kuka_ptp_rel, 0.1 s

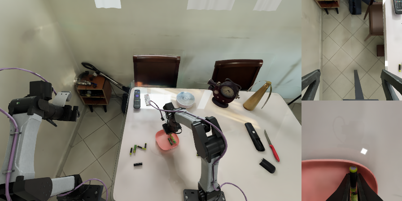R joints 23 115 75 -43 0 -2, 355 -155 27, 12 5 -99, 43 -90 0, 10. L joints 13 74 90 -78 5 12, 277 356 305, 48 1 -88, -1 -100 -2, 90. Camera -109 -49 885, 64 2 -76, 4 -100 0

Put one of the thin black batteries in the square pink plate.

R: PTP_REL {A1 -0.02, A2 -0.01, A3 -0.06, A4 0.01, A5 0.00, A6 -0.02}
R: GRIP(4.1)
